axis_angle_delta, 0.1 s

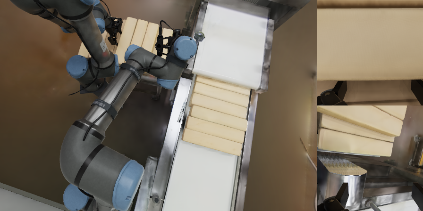R 502 367 267, 5 56 -83, 7 82 56, 87. L 186 613 -20, 31 -11 -94, -34 -94 0, 88. Camera 343 -76 969, 7 19 -98, 99 -9 6

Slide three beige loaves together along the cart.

right position: -1.8 5.3 -1.9; rotation: 0.20 -0.01 0.98 7.2; gripper: 8.7
left position: 1.3 -0.5 0.0; rotation: -0.40 -0.91 -0.08 0.3
